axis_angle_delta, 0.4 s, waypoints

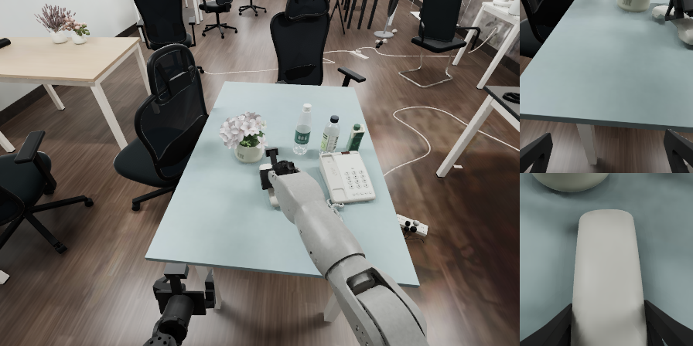R 829 22 44, 64 15 -76, 23 -97 0, 52. L 439 232 100, 92 -3 -39, -2 -100 3, 89. Base. Camera 159 61 734, 71 0 -70, 0 -100 0

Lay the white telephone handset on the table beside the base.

right position: 0.0 0.1 -0.8; rotation: 0.47 -0.16 -0.87 0.5; gripper: 1.1
left position: 0.0 0.0 0.0
